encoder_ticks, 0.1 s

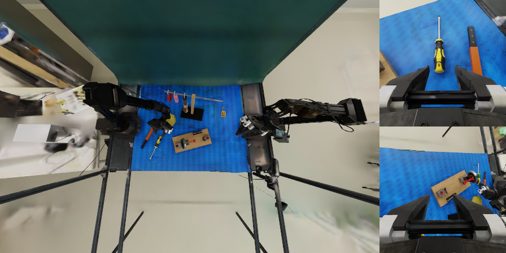R joints -2 -51 47 35 62 -97, -92 -252 270, -48 54 -69, 20 83 52, 44. L joints 14 18 37 -39 77 153, -68 222 48, -72 33 -62, 41 91 0, 44. Camera -158 7 802, 20 0 -98, 1 -100 0
2026,1462,2588,2445,2749,940,44,2208,2256,2473,1602,2924,3788,44

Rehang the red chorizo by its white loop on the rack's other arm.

2026,1462,2588,2445,2749,940,45,2188,2233,2482,1591,2912,3740,30
